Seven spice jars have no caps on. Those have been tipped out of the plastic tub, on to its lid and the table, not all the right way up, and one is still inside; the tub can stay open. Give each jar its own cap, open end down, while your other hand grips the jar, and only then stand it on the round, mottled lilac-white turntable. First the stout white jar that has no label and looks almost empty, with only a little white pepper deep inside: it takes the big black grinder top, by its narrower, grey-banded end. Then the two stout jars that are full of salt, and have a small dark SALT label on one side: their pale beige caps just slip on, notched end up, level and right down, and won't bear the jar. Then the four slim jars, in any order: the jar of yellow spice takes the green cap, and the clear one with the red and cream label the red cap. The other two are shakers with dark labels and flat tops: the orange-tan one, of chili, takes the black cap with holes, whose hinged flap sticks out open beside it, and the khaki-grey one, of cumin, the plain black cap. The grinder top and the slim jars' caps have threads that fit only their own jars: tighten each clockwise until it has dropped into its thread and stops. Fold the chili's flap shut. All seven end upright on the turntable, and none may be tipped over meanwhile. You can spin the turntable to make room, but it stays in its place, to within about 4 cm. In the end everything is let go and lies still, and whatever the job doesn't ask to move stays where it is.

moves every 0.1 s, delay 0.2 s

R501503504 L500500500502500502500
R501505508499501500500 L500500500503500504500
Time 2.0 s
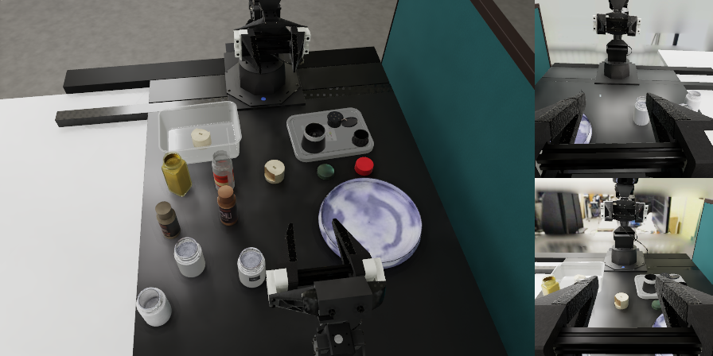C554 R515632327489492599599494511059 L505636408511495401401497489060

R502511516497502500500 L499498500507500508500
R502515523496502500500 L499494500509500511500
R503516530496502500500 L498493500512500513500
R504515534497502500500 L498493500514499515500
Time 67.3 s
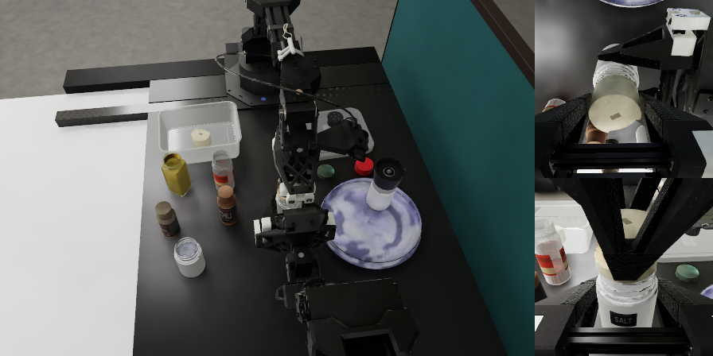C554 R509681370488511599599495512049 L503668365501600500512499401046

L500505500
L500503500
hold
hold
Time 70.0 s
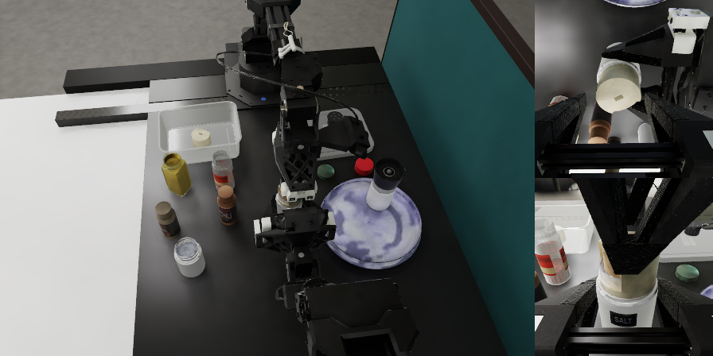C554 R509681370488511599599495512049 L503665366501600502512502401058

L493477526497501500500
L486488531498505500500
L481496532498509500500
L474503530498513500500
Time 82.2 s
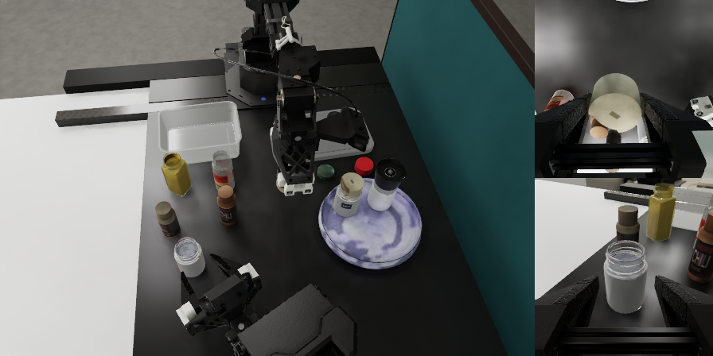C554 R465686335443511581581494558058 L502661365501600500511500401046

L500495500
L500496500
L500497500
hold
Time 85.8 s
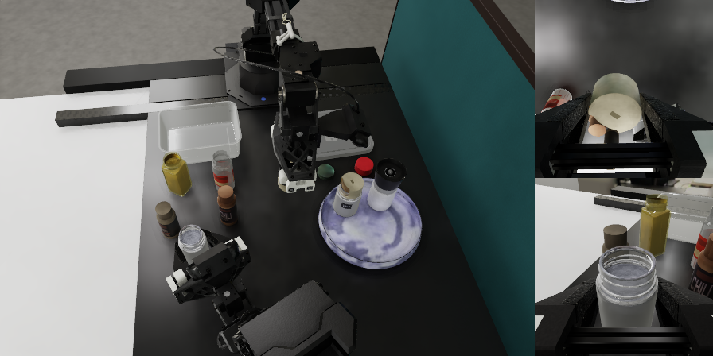C554 R462683349447512584584495554048 L503659365501600499512499401046

R543496519501512500490
R544497519501512500490
R542496518501511500490
R543496518501511500490
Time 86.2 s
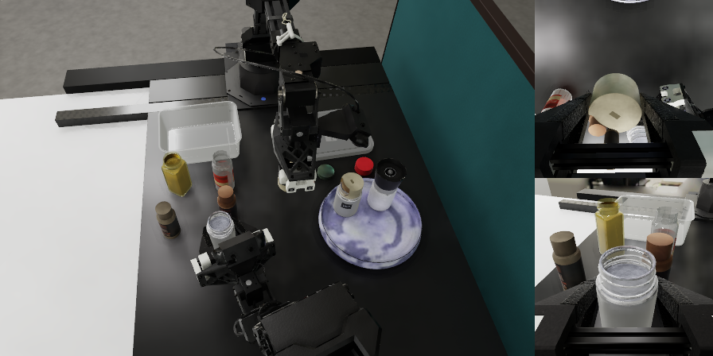C554 R476682355459512591591495542048 L503659365501600499512499401046

R542496518501511500490
R542495519501512500490
R539494520502511500490
R535493519502509500490
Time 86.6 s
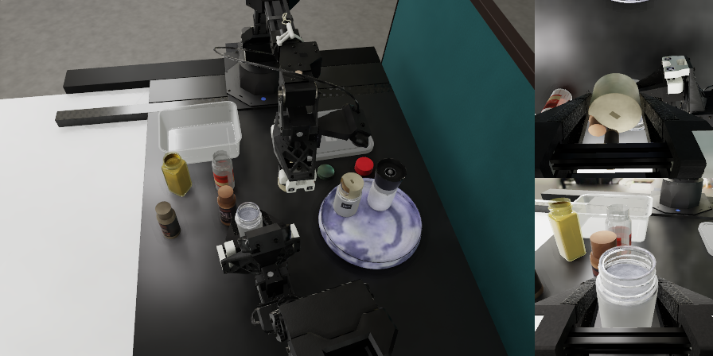C554 R490683361471513595595495530048 L503659365501600499512499401046

R529494516502508500490
R520495512502505500490
R513496508502504500490
R509498507 L499503500
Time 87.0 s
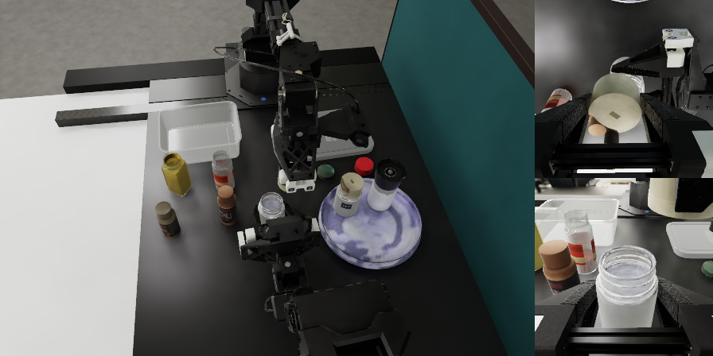C554 R501682366481512597598495520048 L503659365501600499512499401046

R509499506 L499504501
R511497507501503499490 L499507501
R512497507501503500490 L499508501
R511497507501503500490 L499509501
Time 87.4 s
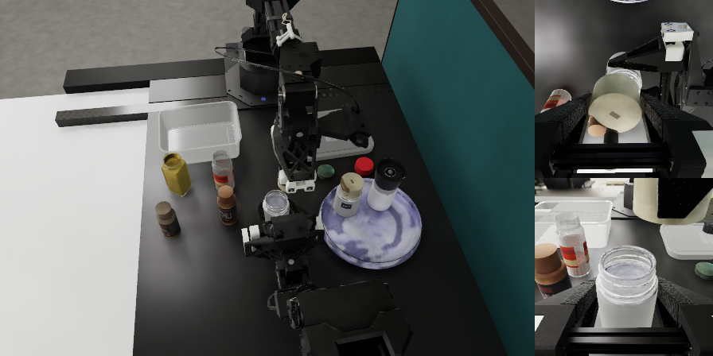C554 R503681367483512598598495518048 L503660365501600498512498401046

R511497507502503499490 L498510502
R511497507501503499490 L498510502
R512497507501503500490 L499509502
R513496508501503500490 L498509502
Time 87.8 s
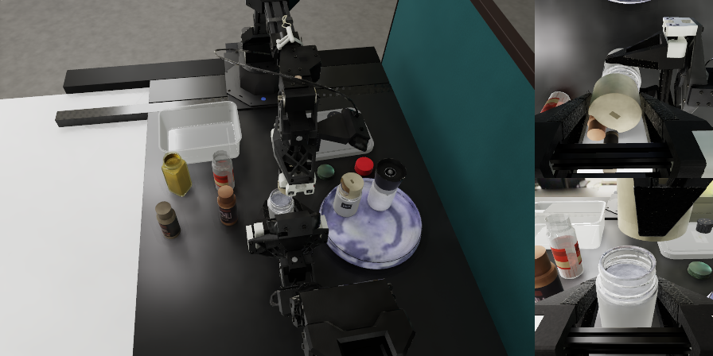C554 R505681368485512598599495516048 L503662365501600498512498401046

R512496508502503499490 L498509501
R509497506 L498507501
R506496505 L498504501
R505497504 L498503501
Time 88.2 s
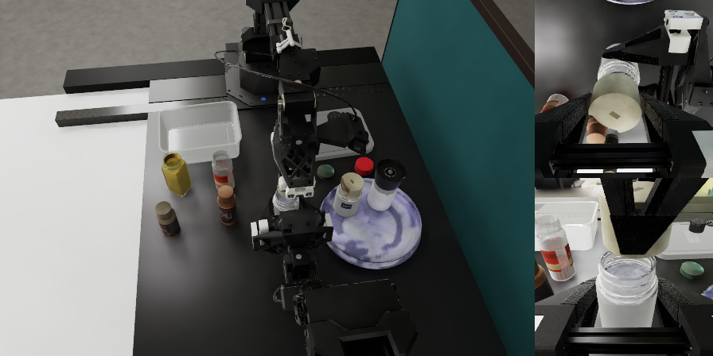C554 R508681369487513598599495514048 L503664365501600498512498401046

R505497503 L498503501
R505497503 L498503501
R505497503 L498503501
R503498503 L498502501
R502498502 L499502501
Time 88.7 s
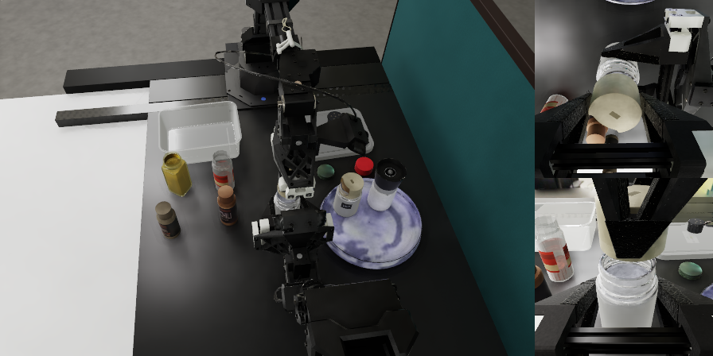C554 R508681369488512599599495513048 L503665365501600498512498401046

L499501500
hold
hold
hold
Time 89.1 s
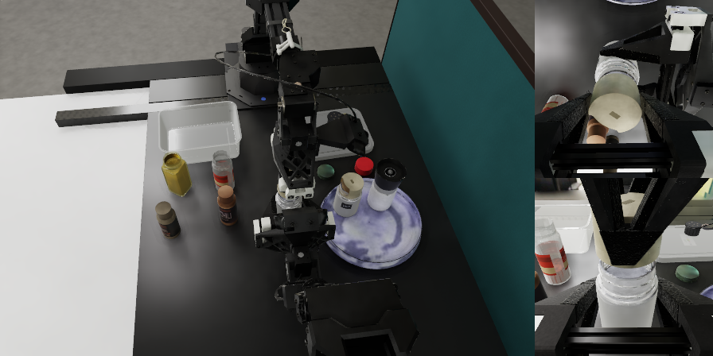C554 R509681370488511599599495512048 L502665365501600499512499401046

L500501500
L500503500
L500505500
L500506499
L500505499
L500504500
L500504500
L500503500
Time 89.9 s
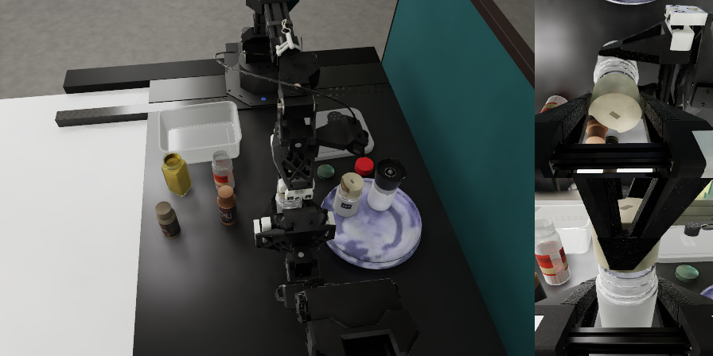C554 R509680370488511599599495512048 L502666365501600498512498401046

L500503500
L500503500
L500502500
hold
hold
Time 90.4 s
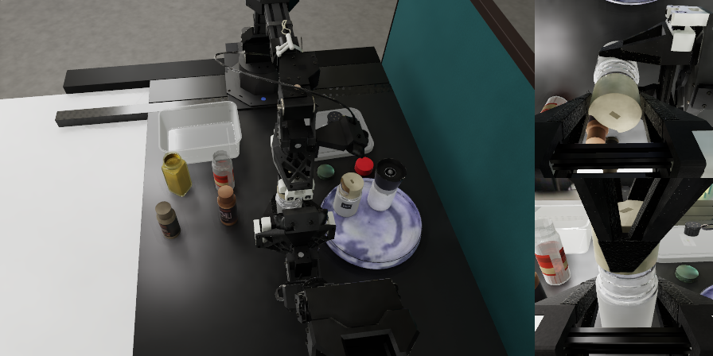C554 R509680370488511599599495512048 L502667365501600499512498401046

hold
hold
hold
hold
L501501499
L502501499
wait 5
L501498499
L501498499
L501498499
L501497499
L501498499
hold
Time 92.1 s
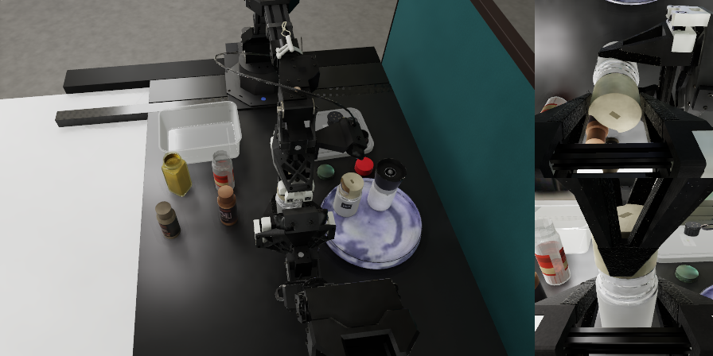C554 R509680370488511599599495512048 L502667365501600499512499401046

hold
hold
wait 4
L501501500500500500508
L501500500
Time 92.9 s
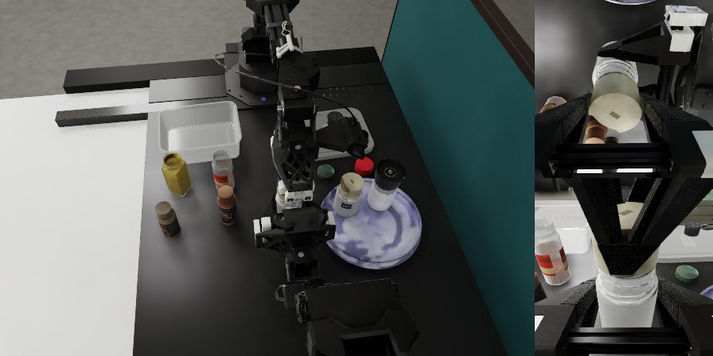C554 R509680370488511599599495512048 L503667365501600499512499401046

L501503501
L500506501
L500509501
L499511502
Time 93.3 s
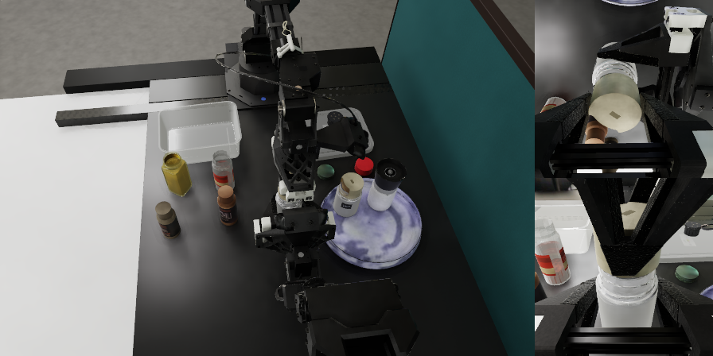C554 R509680370488511599599495512048 L503667364501600498512498401046

L499511503
L499510503
L499509503
R499498500 L499508503
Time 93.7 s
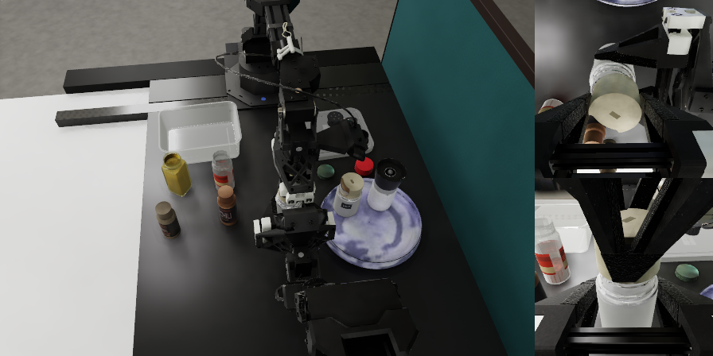C554 R509681370488512599599495512048 L503668364501600497512497401046

R499497501 L499508503
R500497501 L499508503
R501498500 L499508503
R500498500 L500506503
R499498500 L500506503
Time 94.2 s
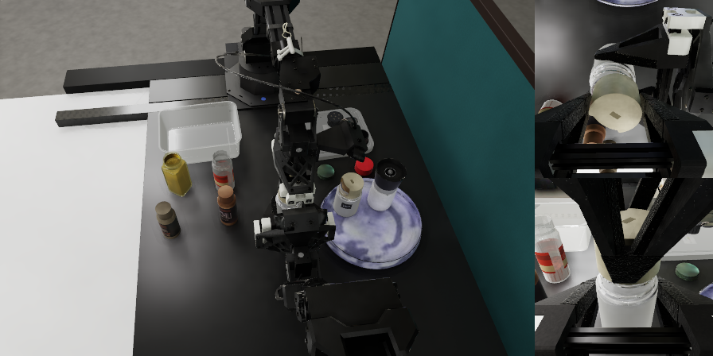C554 R509681370488512599599495512048 L503669364501600497512497401046

R500497501 L499506503
R500498500 L499506503
R500498500 L499505503
L499507503
L499507503
L499507503
L499507503502500500490
L499507503
L499507503
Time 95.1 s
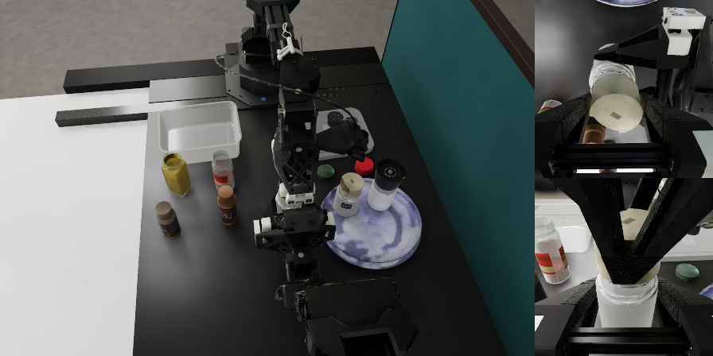C554 R509681370488512599599495512048 L503668364501600497512497401046

L499507503
L499507503
L499505503
L499504503
L499501503
L499498503
L499495503
L499493503
L499492501
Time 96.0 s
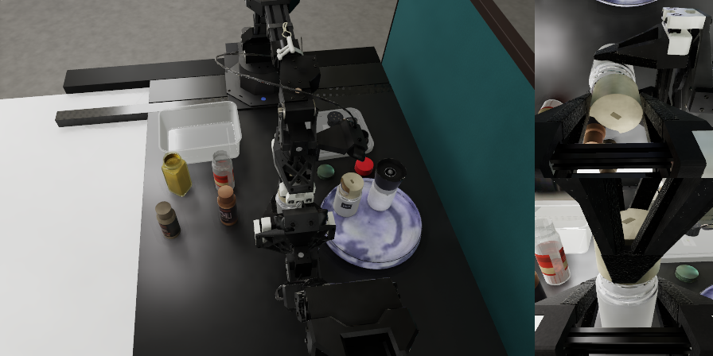C554 R509681370488511599599495512048 L503668364501600497512497401046

R500503500 L500492500
R500504500 L500494499
R500504500 L500496499
R500503500 L500497499
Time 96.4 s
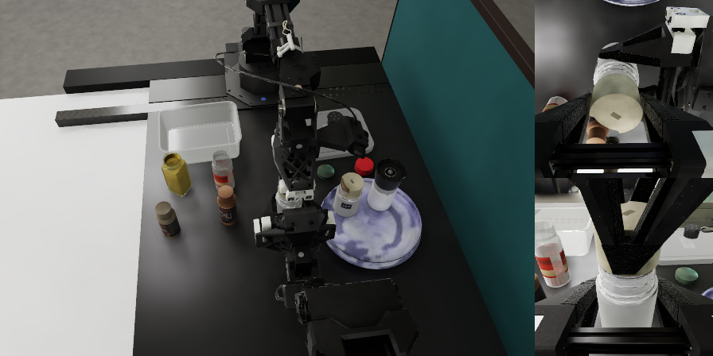C554 R509680370488510599599495512048 L503666365501600499512499401046

R500502500 L500498499
R500502500 L500498499
L500498499
hold
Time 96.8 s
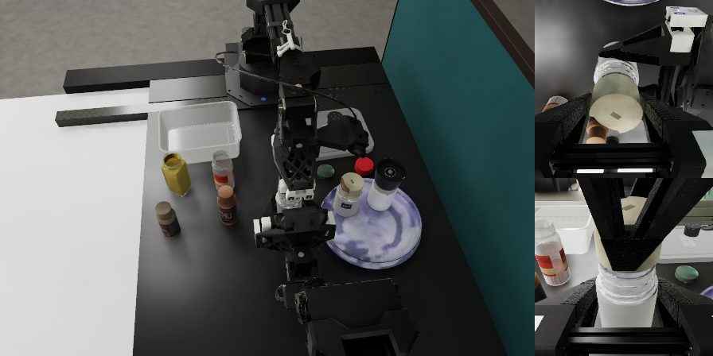C554 R509680370488511599599495512048 L503666365501600499512499401046

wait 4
L499500500
L499501501
L499503501
L499505501
L499505502
L499504503
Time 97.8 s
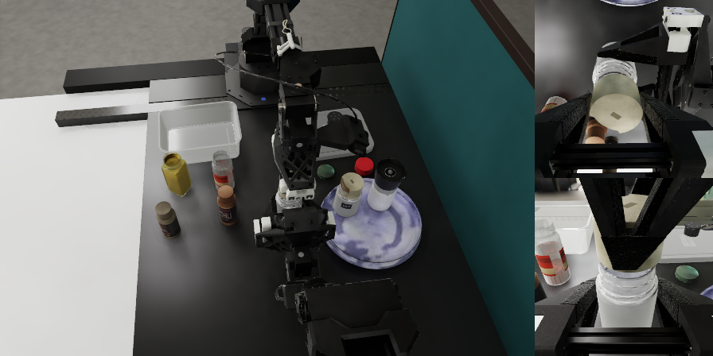C554 R509680370488511599599495512048 L503665365501600498512498401046

L498504503
L498503503
L498503503
L498503503
L499503502
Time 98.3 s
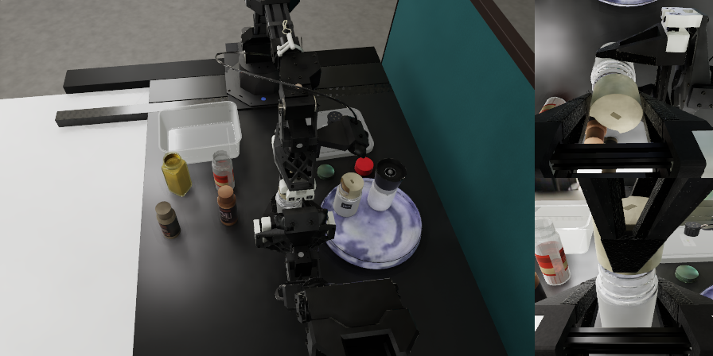C554 R509680370488511599599495512048 L503666364501600498512498401046

hold
hold
hold
hold
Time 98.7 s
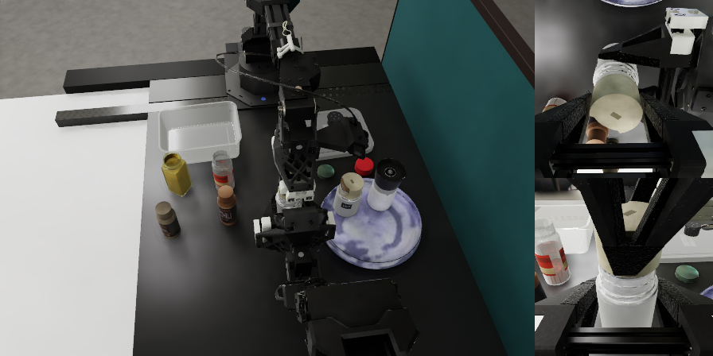C554 R509681370488511599599495512048 L503667365501600499512499401046

hold
L499499500500500500508
hold
L499502500
L499504500
L499507500
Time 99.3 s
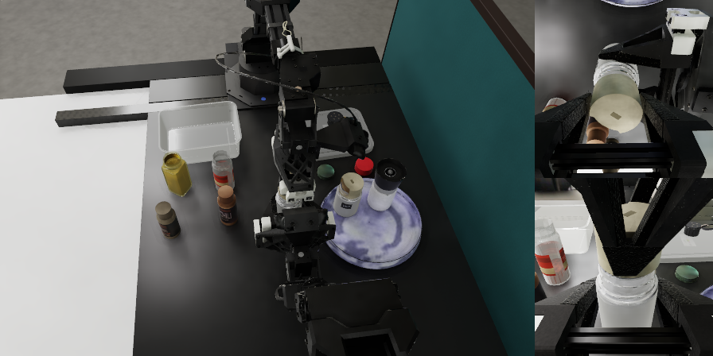C554 R509681370488511599599495512048 L503667365501600499512499401046

L499508500
L499507499
L499506499
L500504500
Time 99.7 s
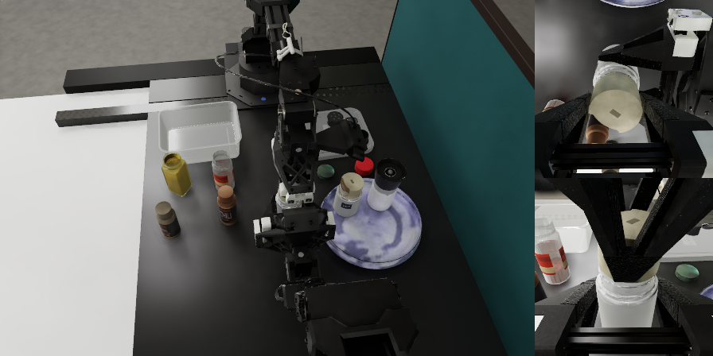C554 R509681370488512599599495512048 L503669365501600499512499401046

L500503500
L500502500
hold
hold
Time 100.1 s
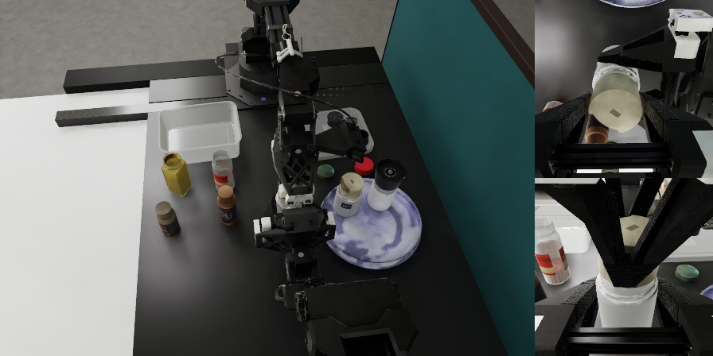C554 R509681370488511599599495512048 L503670365501600499512499401046

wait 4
L499502500
L499503500
L500506500
L500508500
L500508499
L500507500
L500505500
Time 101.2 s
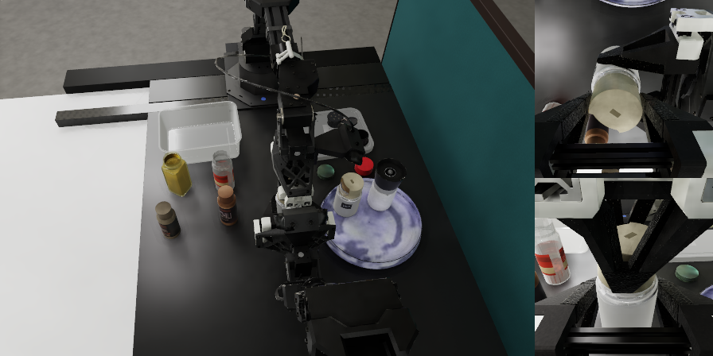C554 R509681370488511599599495512048 L503671365501600499512498401046

L500503500
L500501500500500500514
L500500500500500500513
L500495500500500500508
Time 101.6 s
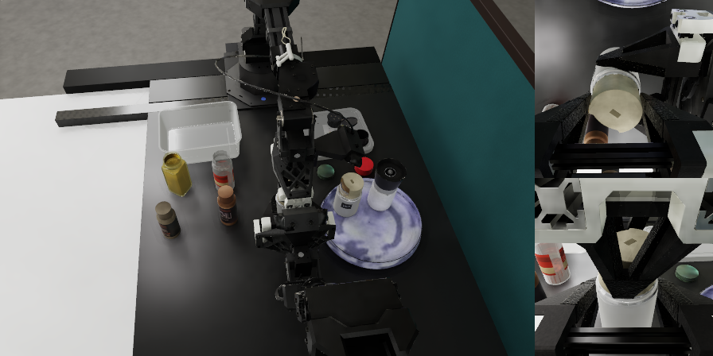C554 R509681370488511599599495512048 L503672365501600499512498401048

L500490500
L500483499
L501476498
L501471497
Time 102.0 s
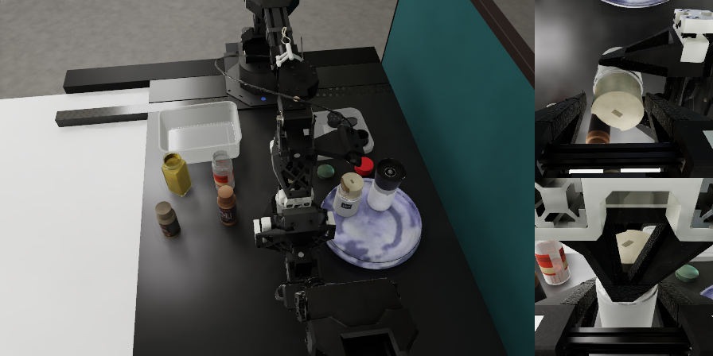C554 R509681370488511599599495512048 L502672366501600500512500401058

L501467497
L501468497
L501471498
L501478498
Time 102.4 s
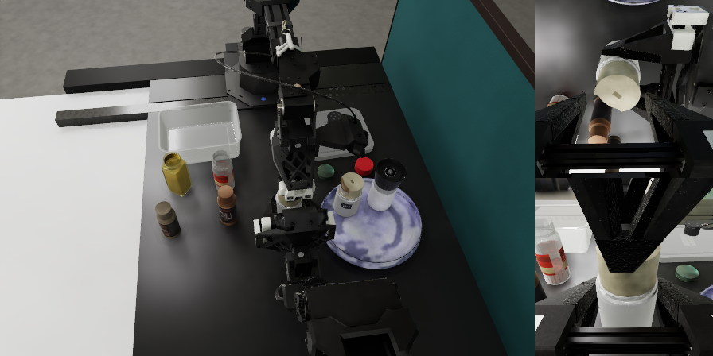C554 R509681370488511599599495512048 L502664365501600501512501401058

L501483498
L501488499
L501491499
L501491498
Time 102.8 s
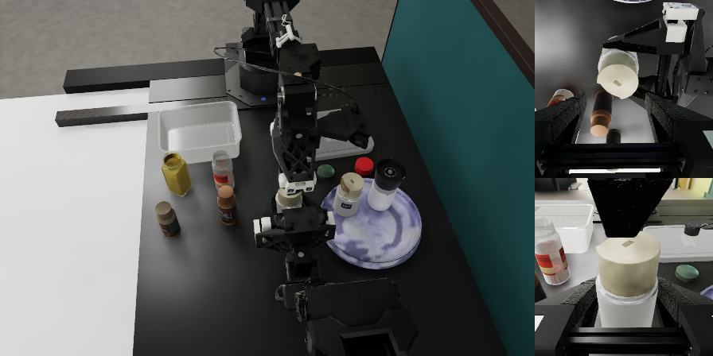C554 R509681370488511599599495512048 L502660365501600501512501401058

L501491498
L501491498
L500493499
L500495499
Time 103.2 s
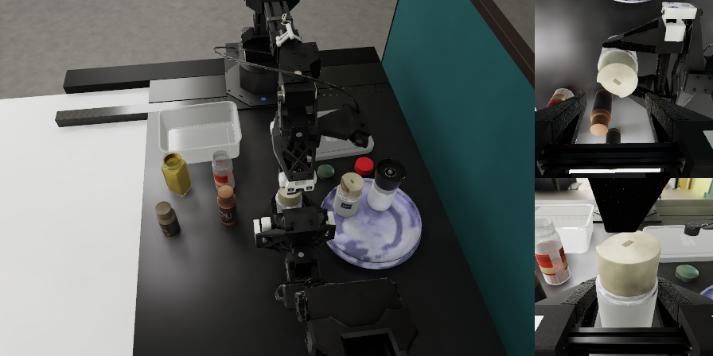C554 R509681370488511599599495512048 L502659365501600500512500401058

L500497500
L500498500
hold
hold
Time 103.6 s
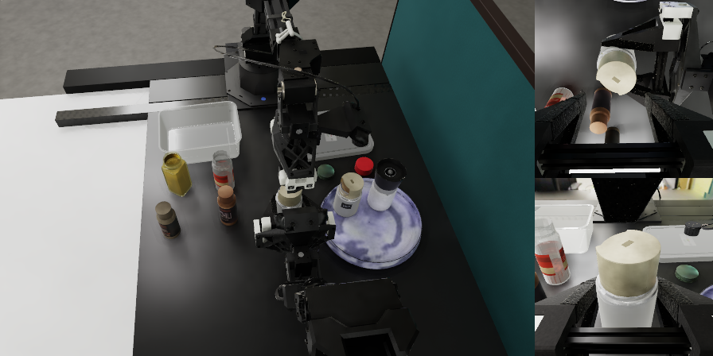C554 R509681370488511599599495512048 L503658365501600499512499401058

hold
L500499504
L499499509
R504500498 L498499521
R508499496 L497501529502502500500
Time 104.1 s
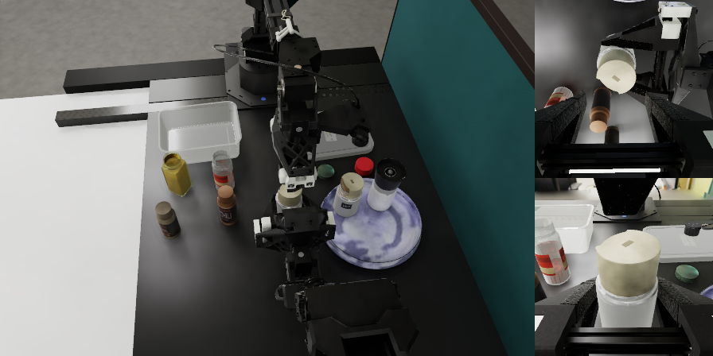C554 R509681370488511599599495512048 L502657365501600498512498401058

R518498491500499500490 L500503536502507500500
R526499485499498501490 L503506540502512500500
R534500481499498501490 L507509542502516500500
R536499479499497500490 L511511542502518500500
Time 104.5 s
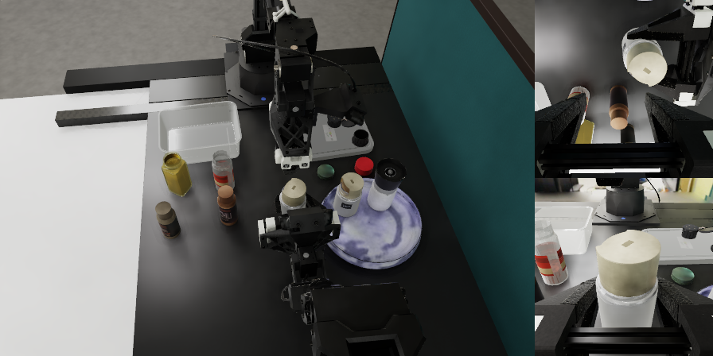C554 R512679369487510599599494514048 L501655375502600498506498400058

R536499478499497500490 L513513543502519500500
R536499478499497500490 L512514543502519500500
R534500478498497500490 L511514542502519500500
R534501478498498501490 L512515542503519501500
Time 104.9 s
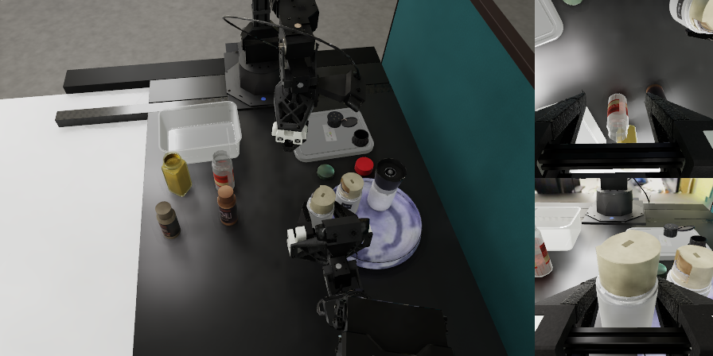C554 R526677363485510598599494516048 L505656391502600496481497402058

R534501478 L512515542503519501500
R533501478498498501490 L512515543503518501500
R533502482 L510515542502517501500
R534502486 L510515542503517501500
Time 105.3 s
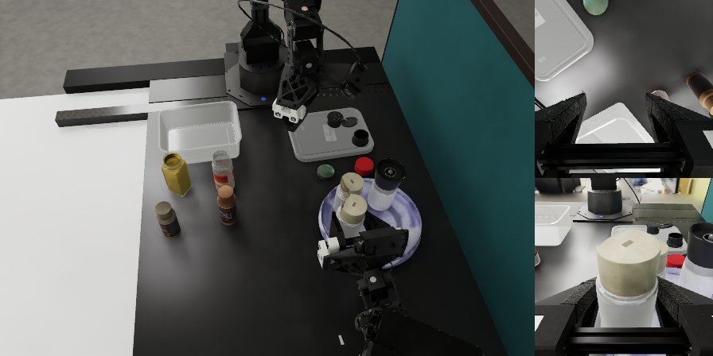C554 R539675357483510598598494518048 L510658406501600496456497410058

R534501497 L512517539503517501500
R535501505500498500490 L514519538503517501500
R535505513 L518522534503518501500
R536506518 L522525531504518501500
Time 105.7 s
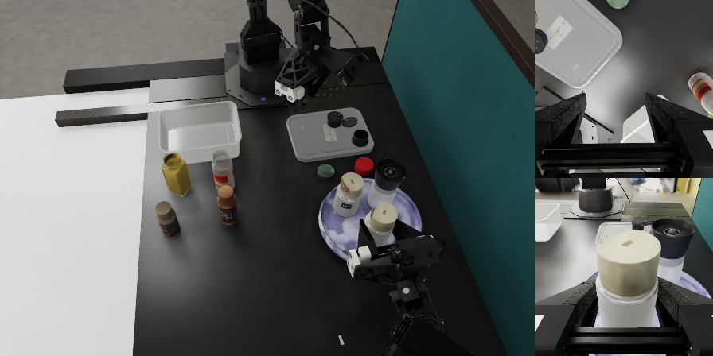C554 R551674353482510598598494519048 L515660421501600495436497423058

R535506520499498502490 L525527527504519501500
R534507521498498502490 L526528526504519502500
R527509523 L527528526503519502500
R520512525499499501490 L527529526503519502500
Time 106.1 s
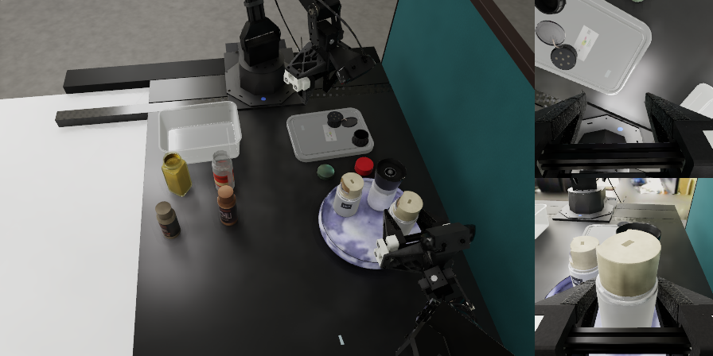C554 R563674359479510597597494522048 L524665431502600495418498442058

R509516525 L525529525503519502500
R501518523 L523530524503518503500
R497514516 L514524517503511503500
R497513509 L508524512503506504500
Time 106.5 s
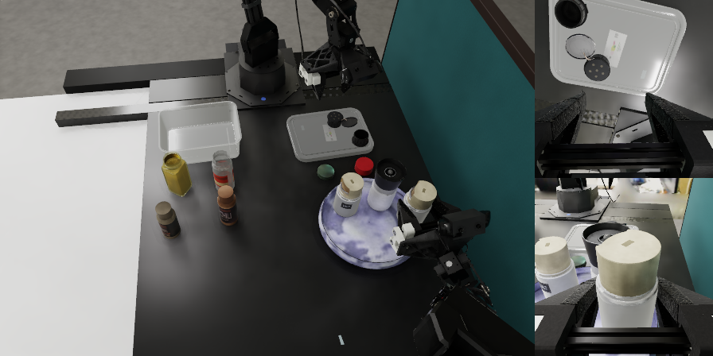C554 R570677366478510597597494523048 L536671439502600495406500466058

R499514505 L504526509503505504500
R499514504 L503525508503504504500
R499512504 L502521507503502504500
R499510504 L500519506503502503500
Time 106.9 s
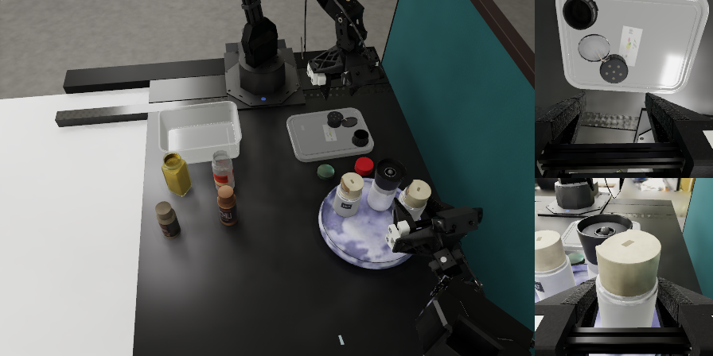C554 R570681369478511597597495523048 L541676443502600495403501476058

R498510503 L499519506503502503500
R498510503 L498519506503501504500
R498510503 L498519505503500504500
R499510503 L498519505502499504500
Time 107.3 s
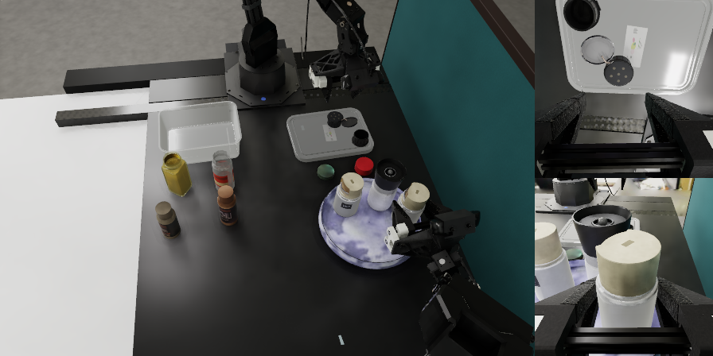C554 R570683369478511597597495523048 L543678443502600495402501480058

R499510502 L497519505502500504500
R499510502 L497520505503499504500
R499510502 L496520504503499504500
R500510502 L496520504503499504500
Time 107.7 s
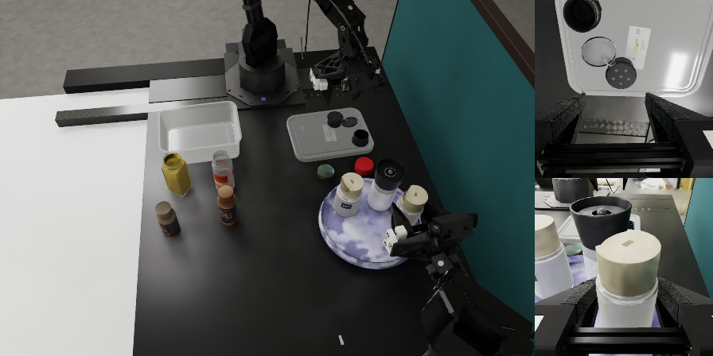C554 R570686369477511597597495523048 L543681444502600495402501480058

R500511502 L496518504502500504500
R500509502 L496516505502500504500
R500508501 L496514505502499504500
R500505501 L495512504503499504500
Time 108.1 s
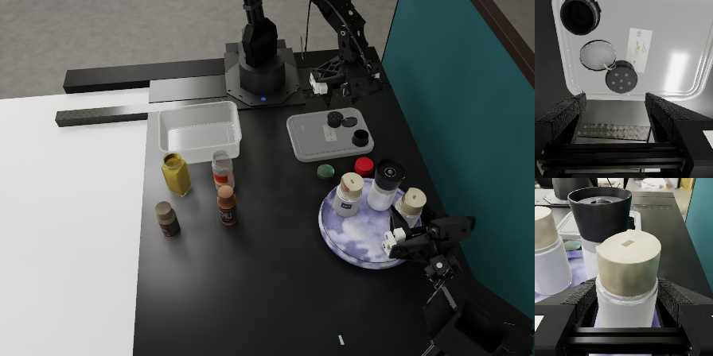C554 R570688369477511597597495523048 L544683444502600495402501481058

R500505501 L495512505503499504500
R500505501 L495512505503499504500
R500505501 L495512504502499504500
R499505500 L496509503502499503500
